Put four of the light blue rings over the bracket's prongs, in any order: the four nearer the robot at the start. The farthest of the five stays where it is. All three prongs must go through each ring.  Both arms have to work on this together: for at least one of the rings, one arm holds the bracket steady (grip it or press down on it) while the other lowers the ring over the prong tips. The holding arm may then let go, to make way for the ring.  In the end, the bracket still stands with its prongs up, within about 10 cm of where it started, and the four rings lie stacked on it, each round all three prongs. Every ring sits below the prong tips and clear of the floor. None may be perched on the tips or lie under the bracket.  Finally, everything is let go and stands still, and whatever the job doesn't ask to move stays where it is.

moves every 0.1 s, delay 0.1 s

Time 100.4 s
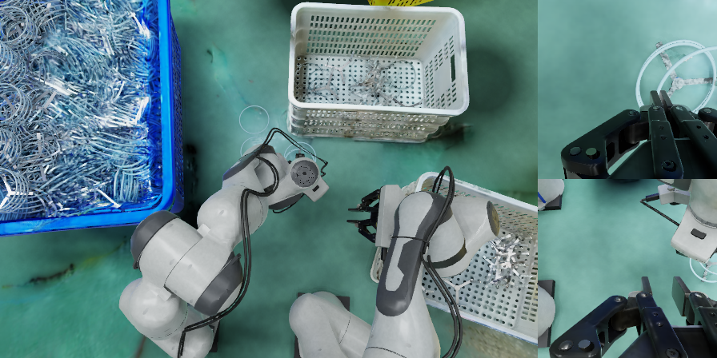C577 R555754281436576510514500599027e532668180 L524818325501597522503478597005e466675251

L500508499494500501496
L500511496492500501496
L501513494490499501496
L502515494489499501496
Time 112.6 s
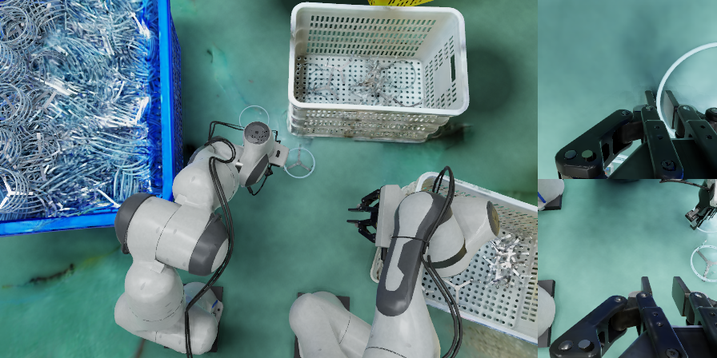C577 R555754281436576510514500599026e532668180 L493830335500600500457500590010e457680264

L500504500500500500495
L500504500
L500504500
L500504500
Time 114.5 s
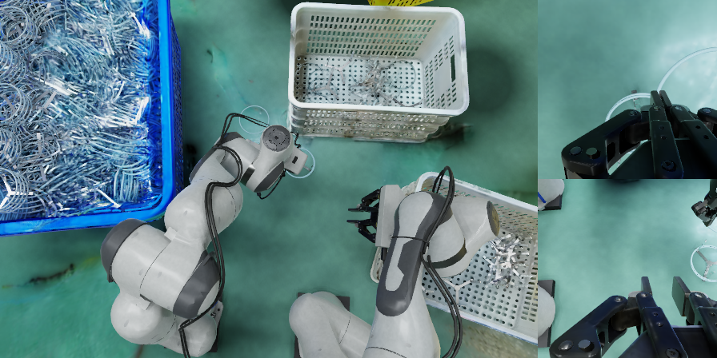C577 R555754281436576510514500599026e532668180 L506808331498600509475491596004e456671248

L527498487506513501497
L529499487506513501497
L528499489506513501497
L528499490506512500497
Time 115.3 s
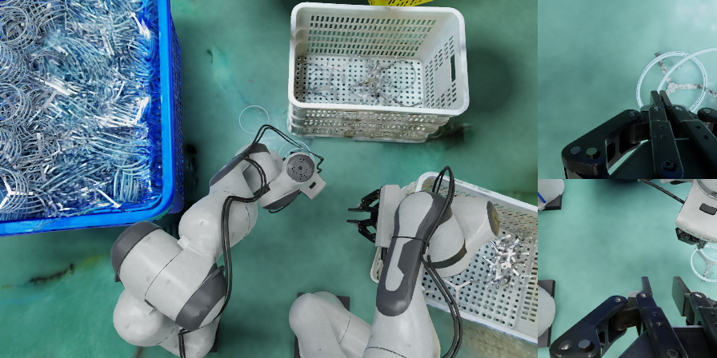C577 R555754281436576510514500599026e532668180 L521809323500598520501480598004e460671246

L510511500502503500497
L510510501
L510509501501502500497
L509508503
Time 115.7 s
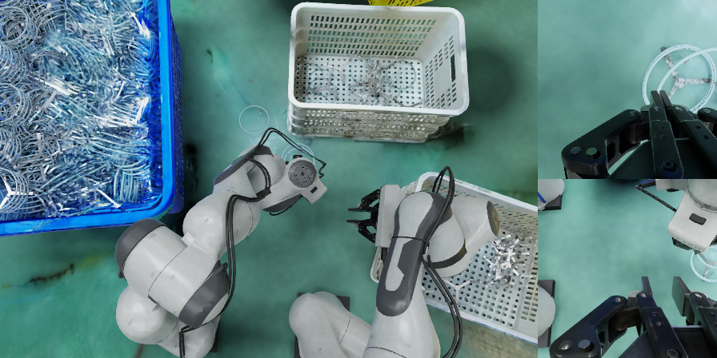C577 R555754281436576510514500599026e532668180 L522812321500598521504479598004e461672247

L509508504502502499497
L508505505
L506503505
L505501505
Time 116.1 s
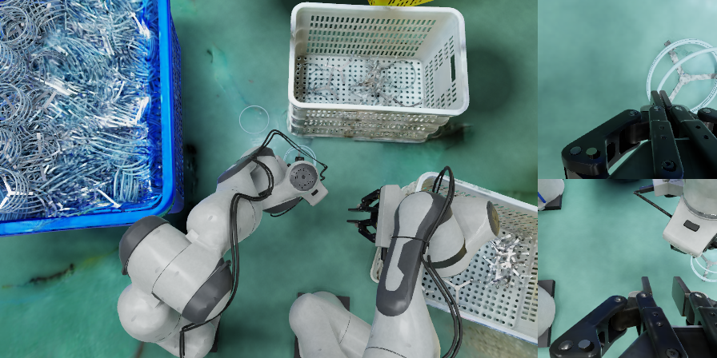C577 R555754281436576510514500599026e532668180 L524814321501598522506478597004e462672248

L504500506
L504499506
L504499506
L504500505
L504500504
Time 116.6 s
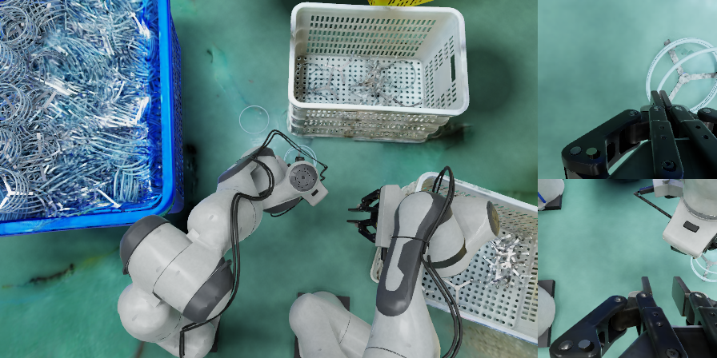C577 R555754281436576510514500599026e532668180 L524814321501597522506478597004e462673248

L503500504
L502501503
hold
hold
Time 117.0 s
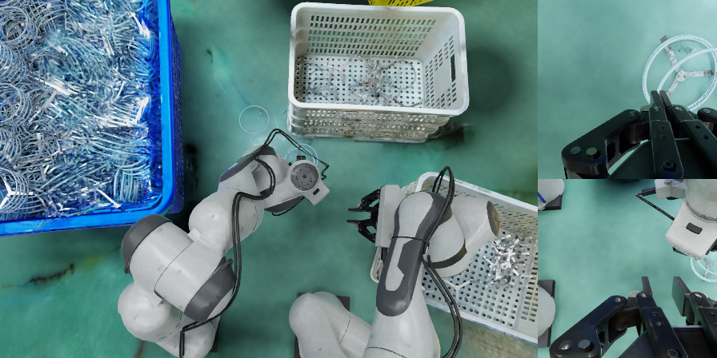C577 R555754281436576510514500599026e532668180 L525814322502597523505477597004e463673249

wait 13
L496500498
L493501497
L493503497
L494505497
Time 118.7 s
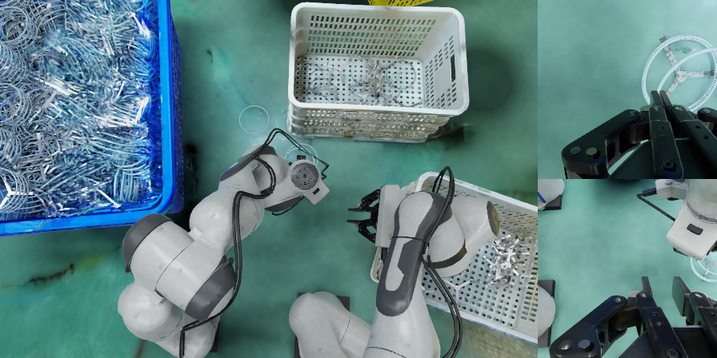C577 R555754281436576510514500599026e532668180 L525814322501597523506477597004e463673249

L495507497
L497510497
L498511497
L500512497
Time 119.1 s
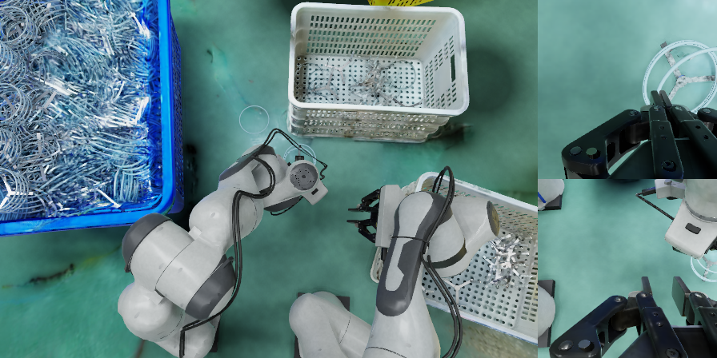C577 R555754281436576510514500599026e532668180 L523815322500597523506477597004e463673250

L501511501
L502509505
L503506509
L504504512
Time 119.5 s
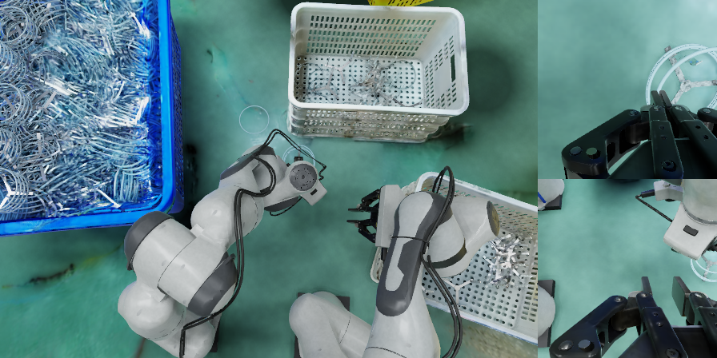C577 R555754281436576510514500599026e532668180 L522817322500597522506478597004e464674251

L504504512
L504504511
L503505509498500499497
L502505507496501499497
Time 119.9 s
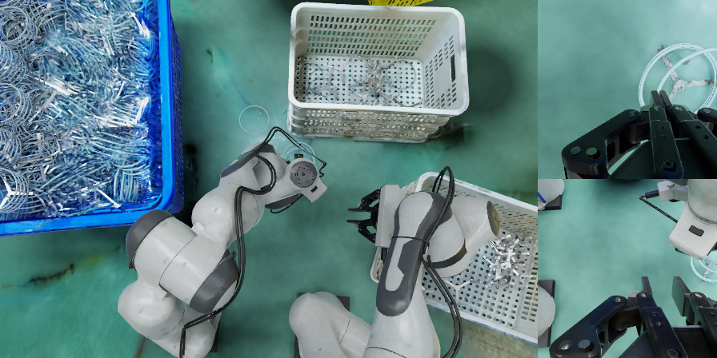C577 R555754281436576510514500599026e532668180 L523817325500597523505477597004e464675252

L501508505495501499497
L501510502493501500497
L501513499491501500497
L502515496490501500497
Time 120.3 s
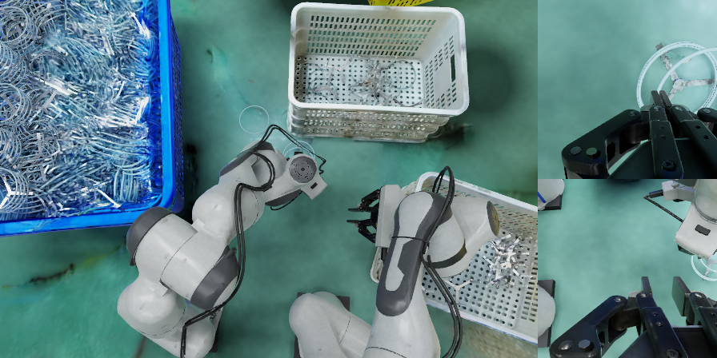C577 R555754281436576510514500599026e532668180 L523818326500598519505481598004e464676254

L503513497491501499497
L503513498490501499497
L503512498489501499497
L504511498489501499497
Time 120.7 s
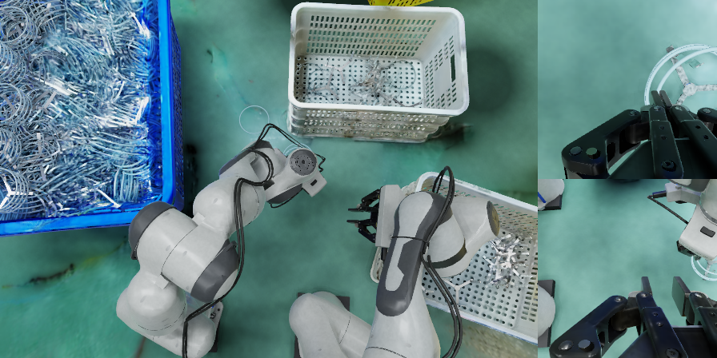C577 R555754281436576510514500599026e532668180 L522821325499599512505488599004e464677257

L504512499489501499497
L504513499490501499497
L505512499491501499497
L505509499493501498497
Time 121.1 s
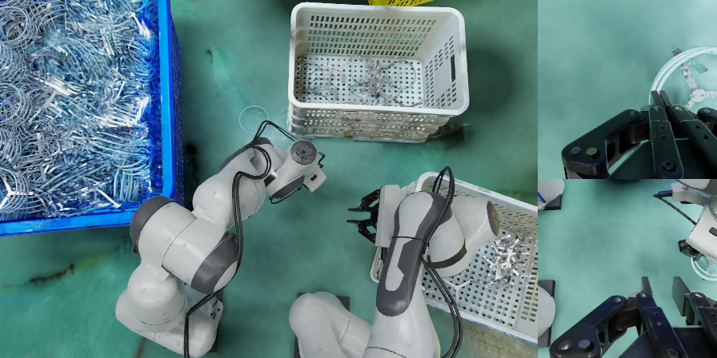C577 R555754281436576510514500599026e532668180 L522824325498600504505496600004e463679260

L505506499495501498497
L505504499496501498497
L504502498496501498497
L504502498497501498497
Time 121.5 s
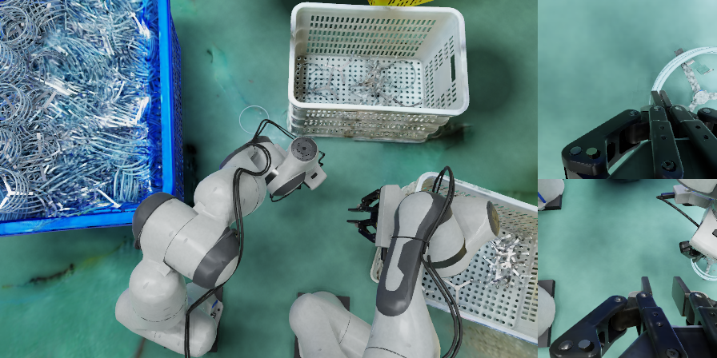C577 R555754281436576510514500599026e532668180 L523825324499600502505498600004e463681261

L503502499497501499497
L501502500
hold
hold
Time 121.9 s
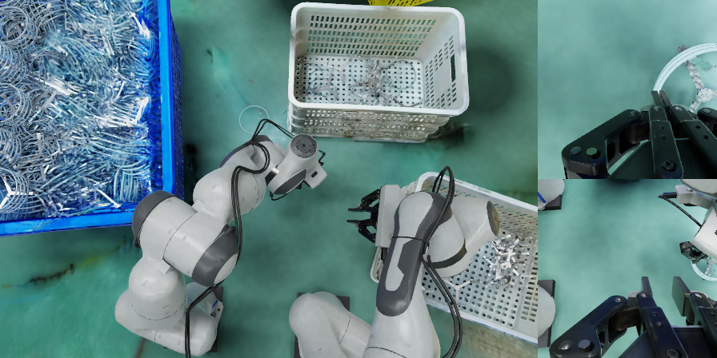C577 R555754281436576510514500599026e532668180 L523825324499600499506501600004e463681262

hold
hold
hold
hold
L499499500501499500515
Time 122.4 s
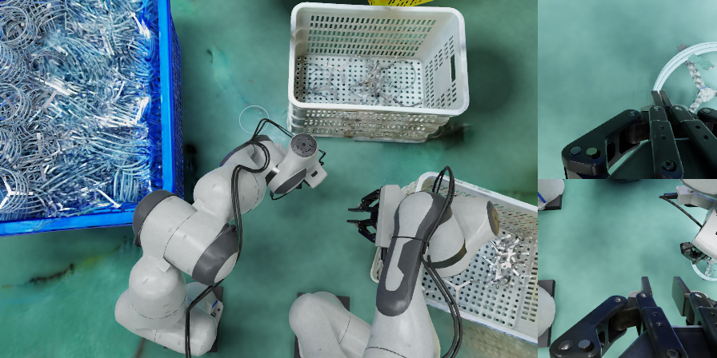C577 R555754281436576510514500599026e532668180 L523826324500600499506501600004e463681263

L499499500501499500515
L499499500501499500513
hold
hold
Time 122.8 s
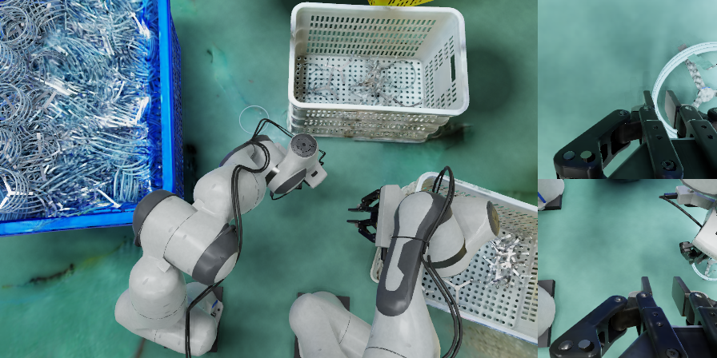C577 R555754281436576510514500599026e532668180 L523826324500600499506501600018e463681263

hold
hold
hold
hold
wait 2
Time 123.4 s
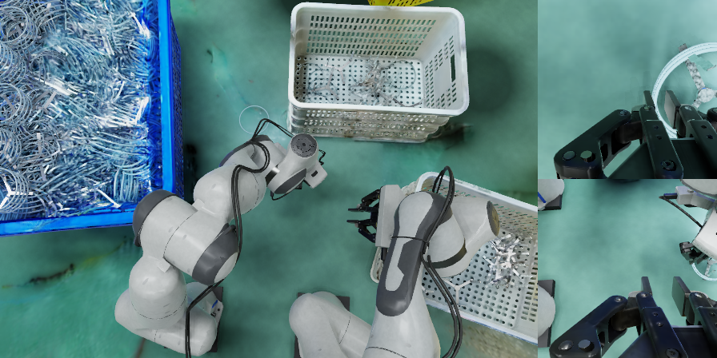C577 R555754281436576510514500599026e532668180 L524826324500600499505501600018e463681262

L499493499
L499487498
L499469495
L498453492
L497439483499501501540
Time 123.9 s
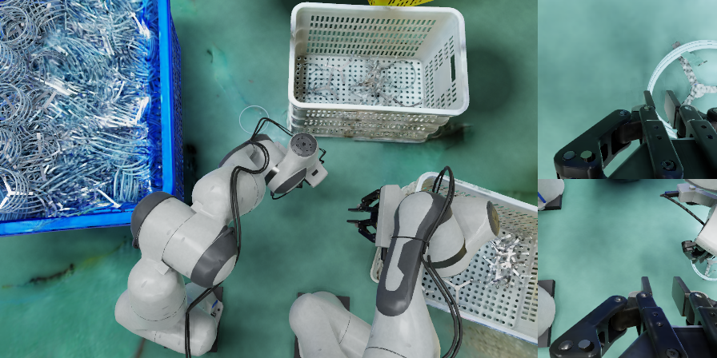C577 R555754281436576510514500599026e532668180 L524821326501600501504499600018e462678259

L495430475498502501540
L492434468498502501540
L489442464498503501540
L488463471498503501540
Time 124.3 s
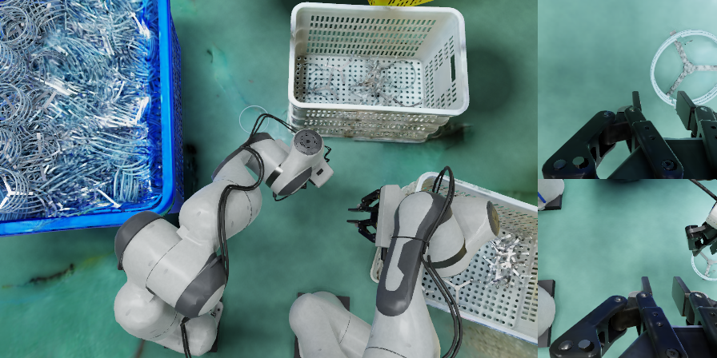C577 R555754281436576510514500599026e532668180 L525804321501600501503499600045e459672249

L489481480498503501538
L490495488498502501529
L493502493497502500519
L496503495497502500510
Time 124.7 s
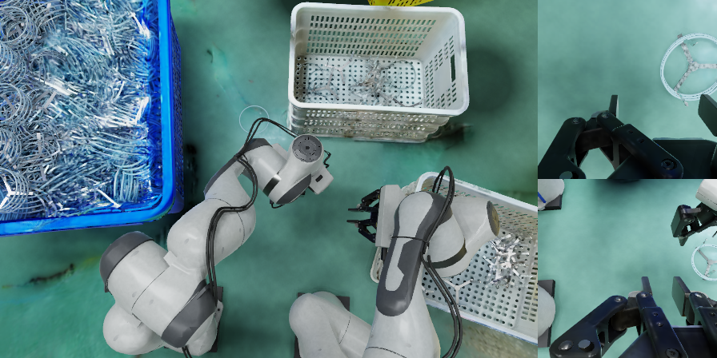C577 R555754281436576510514500599026e532668180 L523796316500600502503498600088e456667240

L498501496497502500500
L499500498
hold
hold
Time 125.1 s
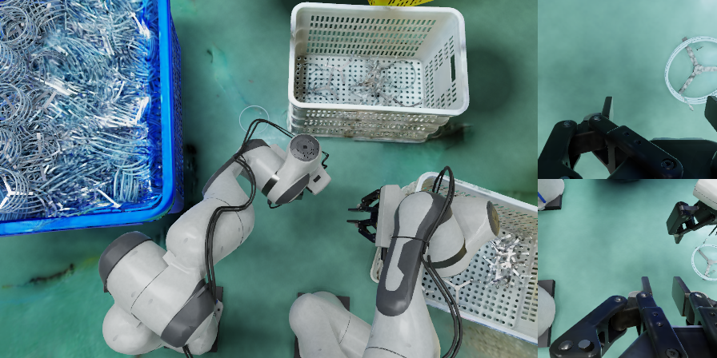C577 R555754281436576510514500599026e532668180 L522797315500600500504500600088e455667240

hold
L502499501
L502499501
L502499502
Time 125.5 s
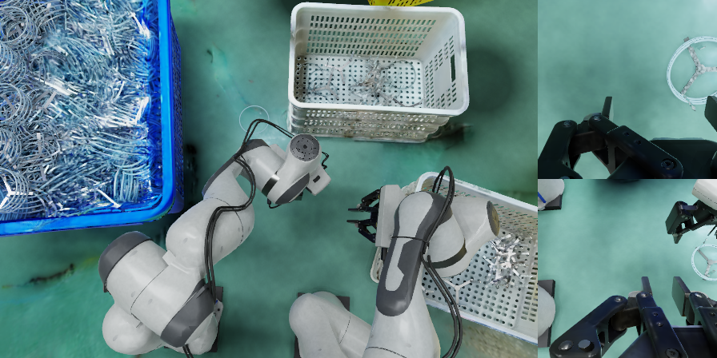C577 R555754281436576510514500599026e532668180 L522797315500600499505501600088e455667240

hold
hold
hold
hold
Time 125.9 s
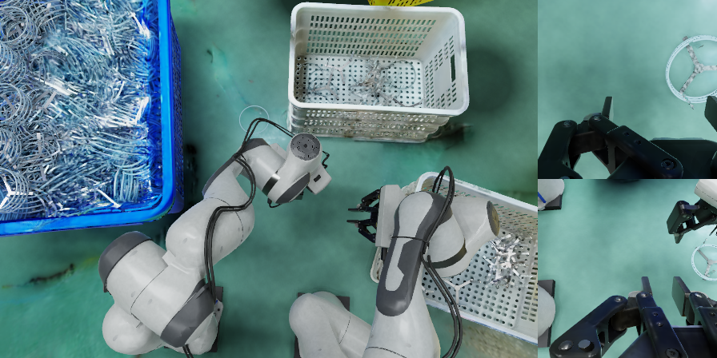C577 R555754281436576510514500599026e532668180 L522796315500600499505501600088e455667240

hold
hold
hold
hold
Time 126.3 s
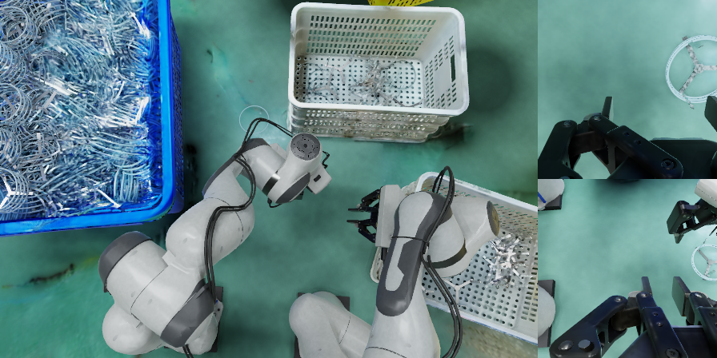C577 R555754281436576510514500599026e532668180 L522796315500600499505501600088e455667240

hold
hold
hold
hold
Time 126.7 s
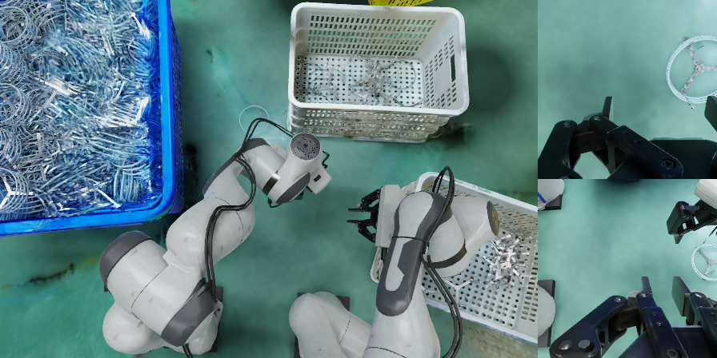C577 R555754281436576510514500599026e532668180 L523797315500600499505501600088e456668240

hold
hold
hold
hold
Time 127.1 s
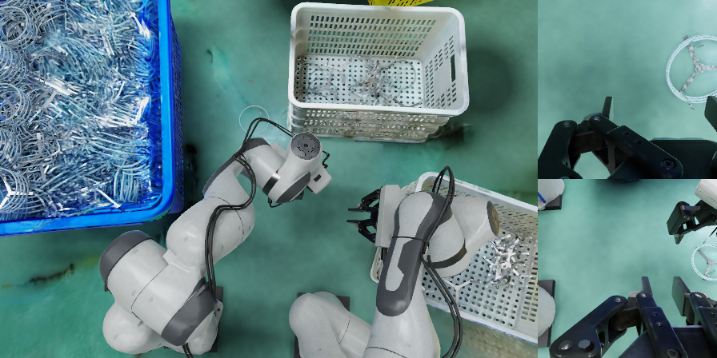C577 R555754281436576510514500599026e532668180 L523797315500600499505501600088e456668241

done
